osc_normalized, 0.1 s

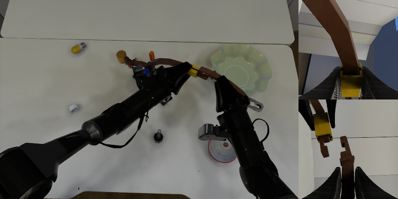R 386 -165 309, 93 37 6, -5 -3 100, 13. L 437 -84 274, 66 -75 8, 7 17 98, 22. Camera 106 -16 863, 38 3 -93, 9 -100 0

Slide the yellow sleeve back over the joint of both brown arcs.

[0.000, -0.002, -0.012, 0.000, 0.000, 0.000, 1.00, 0.000, 0.000, 0.000, 0.000, 0.000, 0.000, 1.00]
